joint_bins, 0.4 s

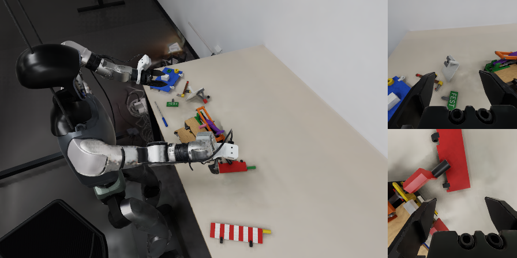R joints -62 -4 -50 36 40 84 -65, 379 -159 45, 30 -3 -95, -49 -86 -13, 69. L joints -15 108 -49 -27 -93 -20 8, 323 232 166, 93 -19 -32, -21 -98 -1, 63. Camera 117 -545 792, 26 58 -77, 92 -40 0

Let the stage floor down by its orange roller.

132 120 175 139 120 130 159 179 128 128 128 128 128 128 128 194
